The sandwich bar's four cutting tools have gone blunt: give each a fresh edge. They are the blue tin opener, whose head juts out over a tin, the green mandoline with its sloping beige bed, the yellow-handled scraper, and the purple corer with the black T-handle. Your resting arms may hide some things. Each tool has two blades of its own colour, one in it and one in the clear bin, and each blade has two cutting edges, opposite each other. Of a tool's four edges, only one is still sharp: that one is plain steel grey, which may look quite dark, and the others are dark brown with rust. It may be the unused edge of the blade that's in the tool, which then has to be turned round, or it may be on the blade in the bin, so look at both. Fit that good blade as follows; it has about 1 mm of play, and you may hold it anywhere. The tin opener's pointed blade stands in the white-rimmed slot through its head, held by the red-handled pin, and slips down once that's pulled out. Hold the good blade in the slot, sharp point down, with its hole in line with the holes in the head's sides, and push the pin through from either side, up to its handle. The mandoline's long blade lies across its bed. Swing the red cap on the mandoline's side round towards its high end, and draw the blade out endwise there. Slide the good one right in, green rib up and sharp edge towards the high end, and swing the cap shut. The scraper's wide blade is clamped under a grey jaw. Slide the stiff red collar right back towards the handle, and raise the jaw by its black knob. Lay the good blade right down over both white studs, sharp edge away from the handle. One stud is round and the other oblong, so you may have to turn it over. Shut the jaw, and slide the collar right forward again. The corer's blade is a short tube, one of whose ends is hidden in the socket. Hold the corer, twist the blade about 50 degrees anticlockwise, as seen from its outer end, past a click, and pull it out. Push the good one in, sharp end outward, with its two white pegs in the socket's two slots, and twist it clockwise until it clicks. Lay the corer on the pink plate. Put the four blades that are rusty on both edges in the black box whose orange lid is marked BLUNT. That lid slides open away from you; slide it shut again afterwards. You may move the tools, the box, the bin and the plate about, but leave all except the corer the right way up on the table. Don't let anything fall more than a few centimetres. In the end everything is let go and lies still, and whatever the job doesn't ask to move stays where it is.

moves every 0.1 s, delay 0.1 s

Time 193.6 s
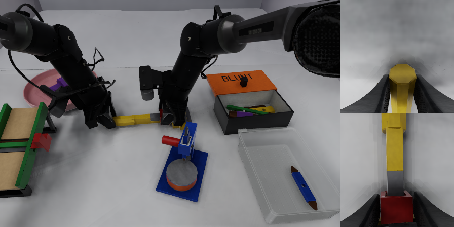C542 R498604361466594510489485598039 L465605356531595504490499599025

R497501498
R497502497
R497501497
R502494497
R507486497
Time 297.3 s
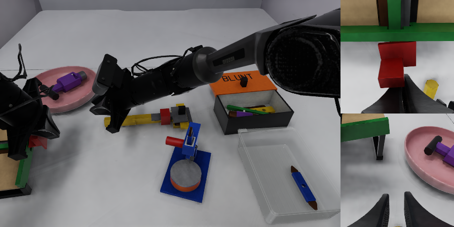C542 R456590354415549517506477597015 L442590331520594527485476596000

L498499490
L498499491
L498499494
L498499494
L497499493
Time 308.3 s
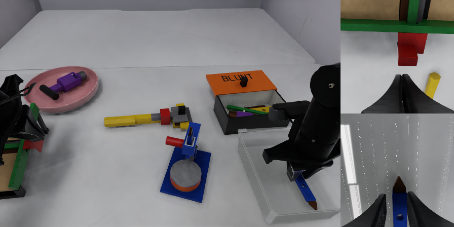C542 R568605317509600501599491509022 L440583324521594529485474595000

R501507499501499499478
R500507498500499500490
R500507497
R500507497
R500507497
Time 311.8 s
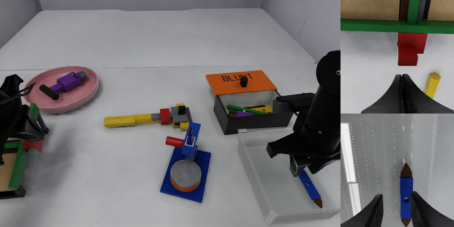C542 R568599317509600500599491509029 L440583324521594529485474595000

R498496502
R499498501
hold
hold
hold
R503489501502500502513
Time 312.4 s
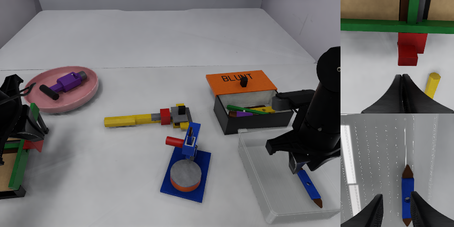C542 R568598317509600501599491509029 L440583324521594529485474595000

R506479502504501505513
R511478504503501508506
R515484505501501511500
R513495503499500509500
R509502502498500507500
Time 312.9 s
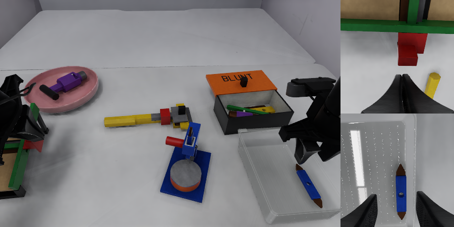C542 R570592319500600504600500509041 L440583324521594529485474595000

R506506501498500505500
R505509501497501504500
R505511501496500503500
R505509501497501502500
R504506501
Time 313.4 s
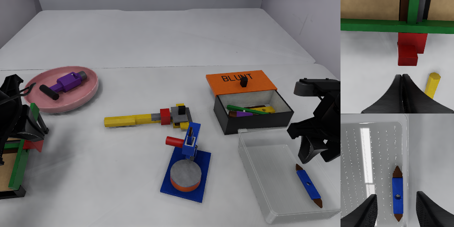C542 R572593319493600502599507509041 L440583324521594529485474595000

R503504500
R502504500
R502504500
R502503500
R502502500
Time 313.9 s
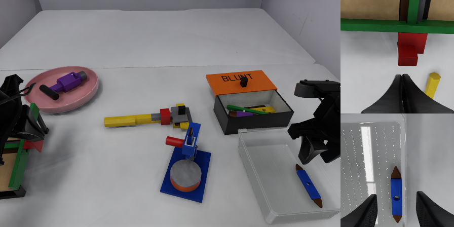C542 R573594319493600501599507508041 L440583324521594529485474595000

hold
hold
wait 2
R498507501
R497513501500499501500
R496519500
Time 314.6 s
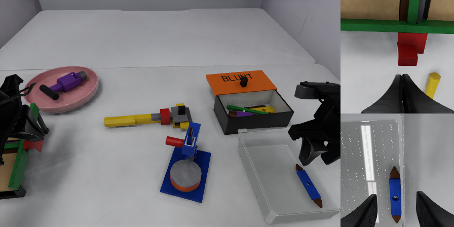C542 R573595319492600500599508508041 L440583324521594529485474595000

R496521500
R497520498
R498513497
R498511497
R498510496
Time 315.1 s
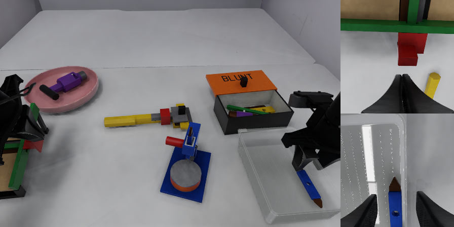C542 R572602320491600500599509508041 L440583324521594529485474595000

R497511496
R497512495
R498509496
R498509496
R498509496
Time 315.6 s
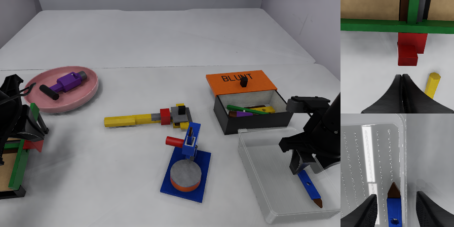C542 R572605321491600500599509508041 L440583324521594529485474595000

R498507495
R498505495
R498503495
R498503495
R498503495
R498502495
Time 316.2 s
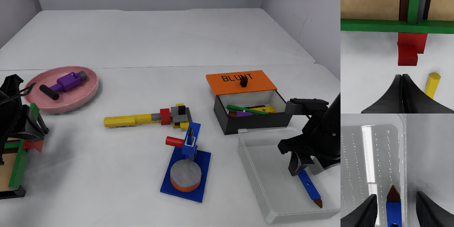C542 R572606321491600500599509508041 L440583324521594529485474595000

R498502496499499500460
R498501498500499500460
R499500499500499500473
R499500500500499500482
R500500500500499500482
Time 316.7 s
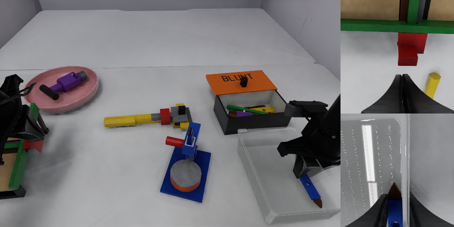C542 R572607320491600499599509508018 L440583324521594529485474595000

R500500500500500500482
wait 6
R500500500500500500514
R500500500500500500512
R500500500500500500510
hold
hold
hold
R501495500
R501490500
R502483500
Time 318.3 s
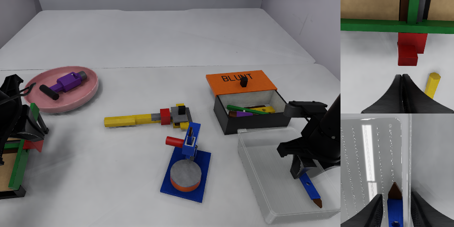C542 R572607319491600500599509509029 L440583324521594529485474595000

R503477501
R503477501
R503478503
R503484503
R503490503
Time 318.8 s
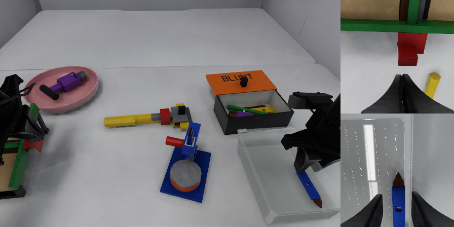C542 R571601319490600499599510509029 L440583324521594529485474595000

R504493502
R504494502
R504494503
R504495503
R503496503
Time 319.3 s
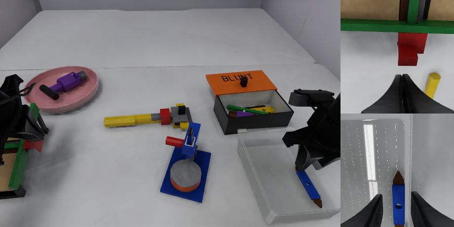C542 R571599319491600499599510510029 L440583324521594529485474595000

R502497502
hold
hold
hold
hold
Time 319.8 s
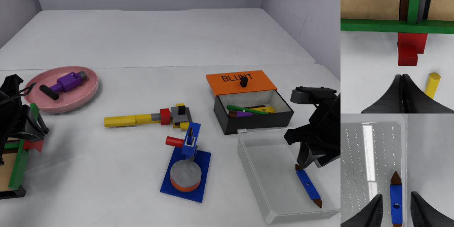C542 R572598320491600500599509509029 L440583324521594529485474595000

R501493496500500499512
R502485493500500499512
R501488493500500499506
R500494495
R500499498
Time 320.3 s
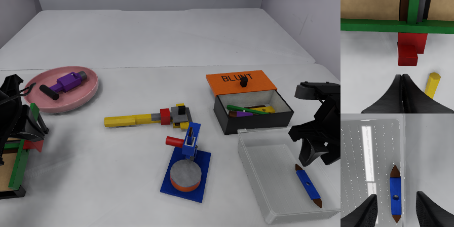C542 R573595319492600501599508509041 L440583324521594529485474595000

R500501498
R499501498
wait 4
R499507499
R498514498499499501500
R497520498
R497523499
R497522501
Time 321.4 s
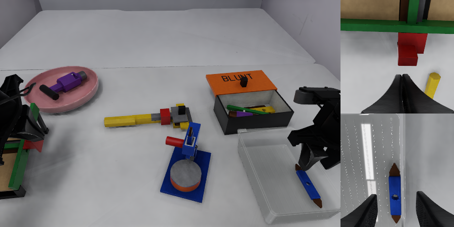C542 R573597318492600499599508509041 L440583324521594529485474595000

R497515501
R497513501
R497512500
R497513500
R496513500
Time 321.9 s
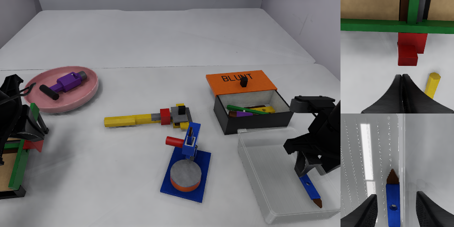C542 R573603318492600499599508509041 L440583324521594529485474595000

R496511500
R496510500
R497510500
R497508500
R497506500
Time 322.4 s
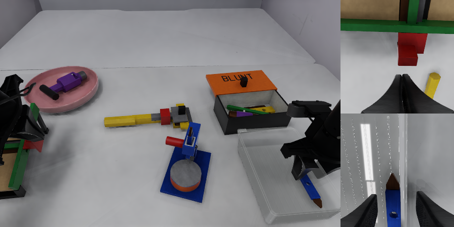C542 R573605318492600499599508509041 L440583324521594529485474595000

R497505499
R497505499
R497504499
R498503499
R499502500500500500460
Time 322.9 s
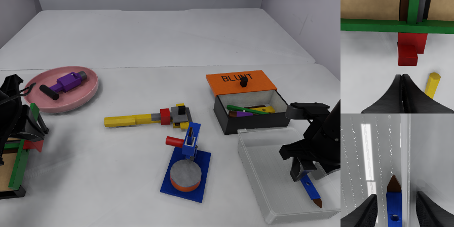C542 R572606318492600499599508509041 L440583324521594529485474595000

R500501500500500500460
R500501500500500500474
R500500500500500500482
R500500500500500500482
R500500500500500500482
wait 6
R500500500500500500514
R500500500500500500512
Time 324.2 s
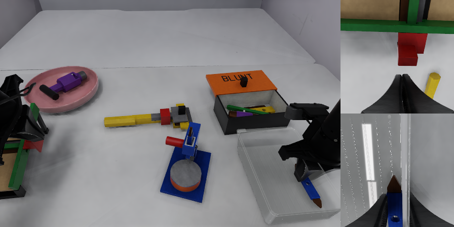C542 R572607318492600499599508509019 L440583324521594529485474595000

R500500500500500500510
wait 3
R501495500
R502490500
R502483500
R503477500
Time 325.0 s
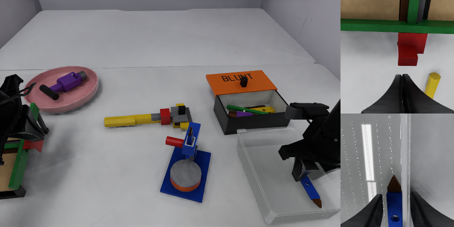C542 R572606318492600499599509509029 L440583324521594529485474595000

R503476502
R503478503
R504484503
R504490503
R504493503
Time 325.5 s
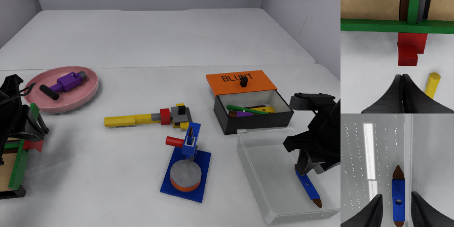C542 R571600317491600499599509510029 L440583324521594529485474595000

R504494504
R504494504
R504494504
R503495503
R502497501
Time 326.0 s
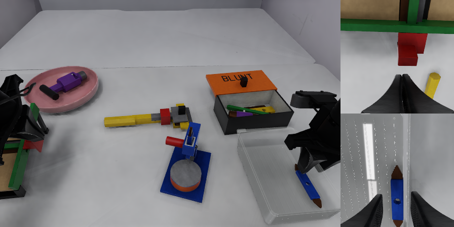C542 R572599318491600499599509510029 L440583324521594529485474595000

hold
hold
hold
hold
R500492505500500500512
R499485510500499500512
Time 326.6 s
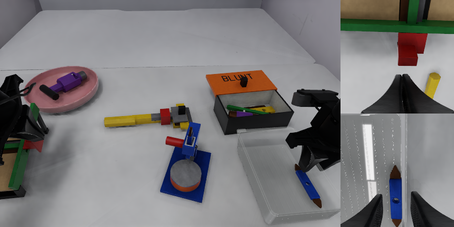C542 R572598318491600499599509510032 L440583324521594529485474595000

R499487509500499500506
R499493504
R499498500
hold
hold
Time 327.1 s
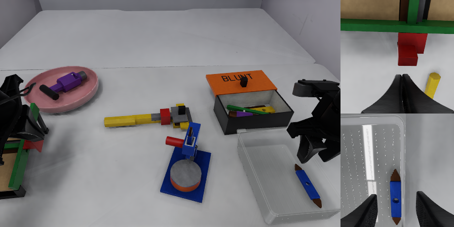C542 R572595320491600499599509510041 L440583324521594529485474595000

hold
R498507500
R497513500
R497520500
R497524498
R497523497
R497517496
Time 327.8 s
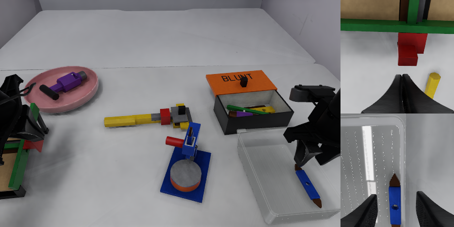C542 R572599321492600499599508510041 L440583324521594529485474595000

R497514497
R497514497
R497515497
R497515496
R497513496
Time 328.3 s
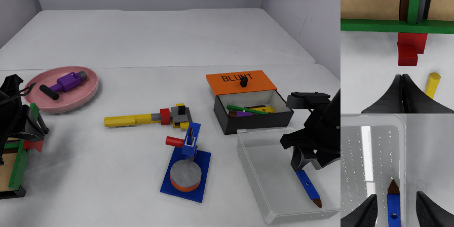C542 R572603321492600500599508510041 L440583324521594529485474595000

R497512496
R496512496
R496510496
R497509496
R497507496
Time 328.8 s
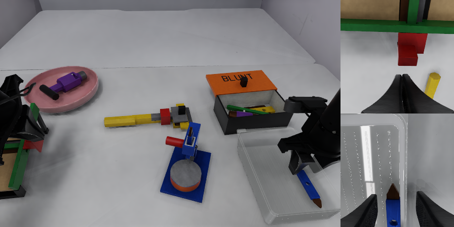C542 R572605321492600500599508510041 L440583324521594529485474595000

R497506496
R497506495
R497506495
R498505496500500500460
R498503498500500500460
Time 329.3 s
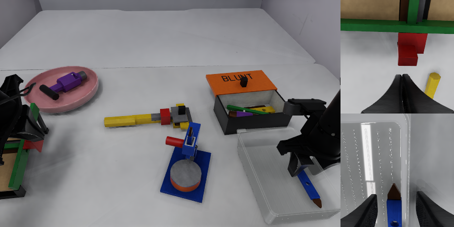C542 R572606320492600499599508510033 L440583324521594529485474595000

R499501500500500500474
R500501500500500500482
R500501500500500500482
R500500500500500500482
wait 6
R500501500500500500514
R500500500500500500512
R500500500500500500510
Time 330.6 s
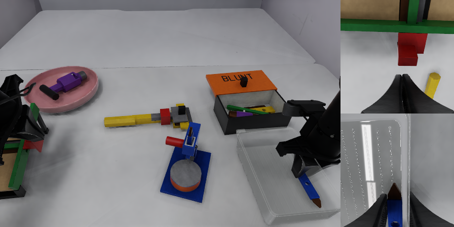C542 R571607320492600499599508510024 L440583324521594529485474595000

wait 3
R501494500
R502489500
R503483500
R503477501
R503477502
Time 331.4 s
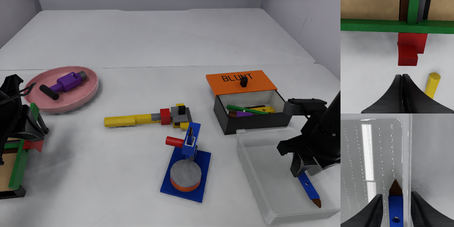C542 R571604319492600499599508510029 L440583324521594529485474595000

R504478503
R504485503
R504490503
R504493503
R504494503
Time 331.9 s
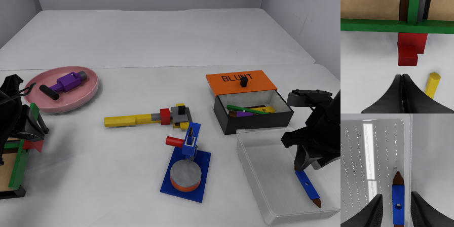C542 R571600319491600499599509511029 L440583324521594529485474595000

R504494504
R504495504
R503496503
R502497502
hold
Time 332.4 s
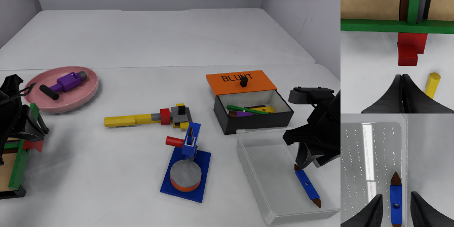C542 R572598320491600500599509511029 L440583324521594529485474595000

hold
hold
hold
R503495494502502500512
R507489487504503499512
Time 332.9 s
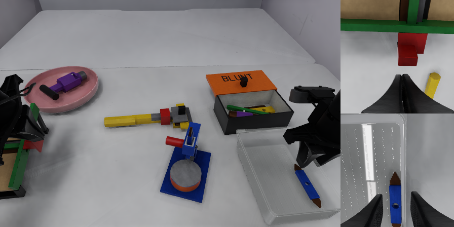C542 R572598320492600500599508511029 L440583324521594529485474595000

R507490478502503500506
R505494473
R503498474
R501500478
R498502481498498500500
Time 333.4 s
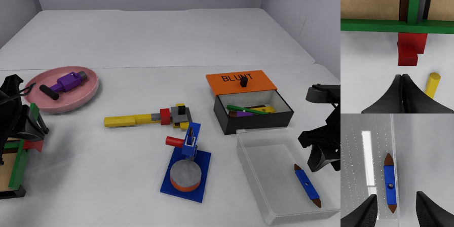C542 R575593315492600505599508507041 L440583324521594529485474595000

R497504483497497500500
R496505484497497500500
R496505485497497500500
R496505485497497500500
R496505485497497500500
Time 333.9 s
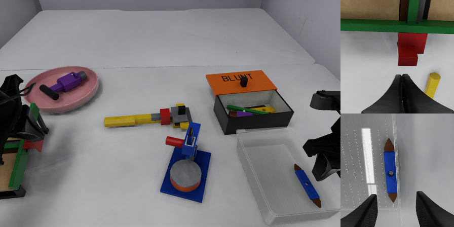C542 R575593309492600503599508507041 L440583324521594529485474595000

R496505486497497500500
R496505489497497500500
R497504492498497500500
R497503494
R498503494
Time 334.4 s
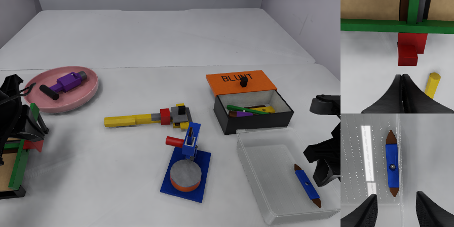C542 R574594307492600502599507508041 L440583324521594529485474595000

R498504494
R498503495
R499502497
hold
hold
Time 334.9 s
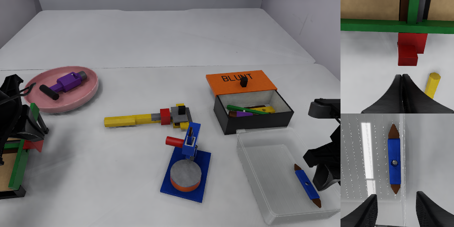C542 R574594306492600500599508510041 L440583324521594529485474595000

hold
hold
R499507500
R499513499
R498519499
R498521501
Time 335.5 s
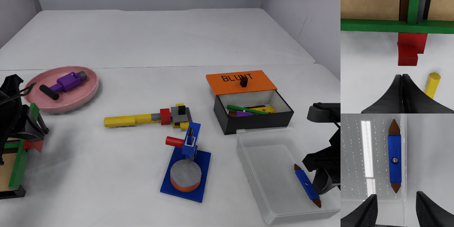C542 R573597304492600499599508510041 L440583324521594529485474595000

R498519503
R498513503
R498511503
R498510502
R498511502
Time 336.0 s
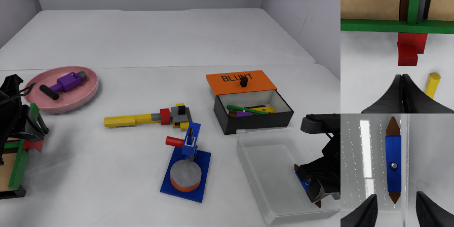C542 R573602304493600499599507511041 L440583324521594529485474595000

R498510502
R498508502
R498508502
R497509502
R498507502
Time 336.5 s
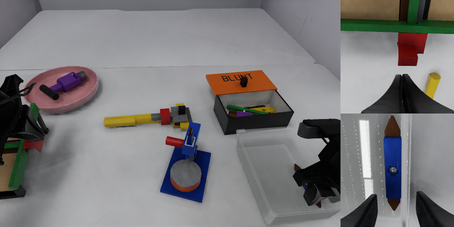C542 R573606305493600499599507512041 L440583324521594529485474595000

R498504502
R498502501
R498502501
R498502501
R499502501
R499501501500501501460
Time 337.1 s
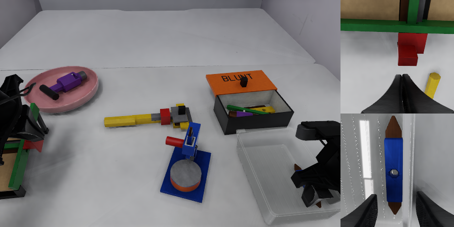C542 R573607305493600499599507512041 L440583324521594529485474595000

R499501501500501501460
R500501500500500501474
R500500500500500500482
R500500500500500500482
R501500500500500500482
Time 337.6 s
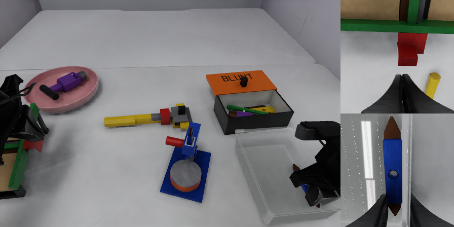C542 R572607305492600500599508511018 L440583324521594529485474595000

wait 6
R500494500
R500487500
R500477500
R500468501
R500463505500502500490
R500462507500504500490
R498465512500509501490
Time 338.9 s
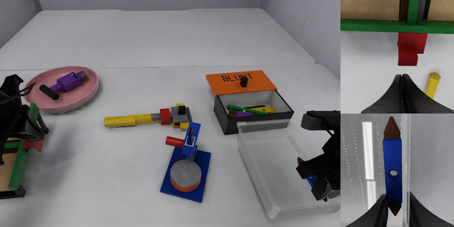C542 R572599304491600499599509511018 L440583324521594529485474595000

R496468516499513501490
R494474522498518502490
R492477525498522502490
R491481527498524503490
R489484527497526504490
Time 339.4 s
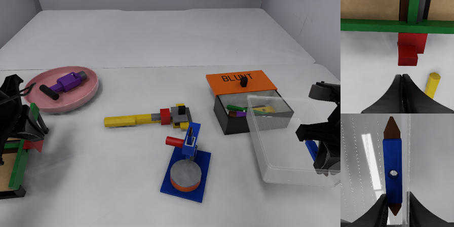C542 R571589312490599498599510490018 L440583324521594529485474595000

R489485527497526504490
R489485527496526504490
R488486527497526504490
R488486527497526504490
R488487527497526504490
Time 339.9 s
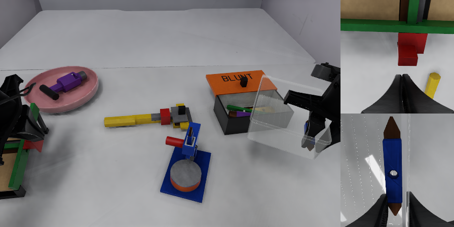C542 R568586322486599497589512455018 L440583324521594529485474595000

R488487528497525504490
R488487528497525504490
R488487527497525504490
R488488527497526504490
R488488527497526504490
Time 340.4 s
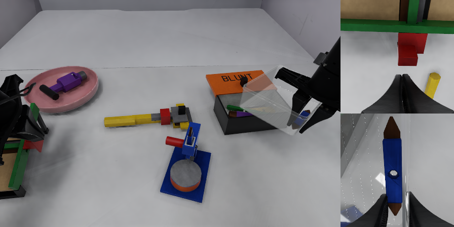C542 R565584333481598498567512427018 L440583324521594529485474595000

R488489527497526504490
R487489527497525504490
R487490527497525505490
R487490527497525505490
R488490527497525505490
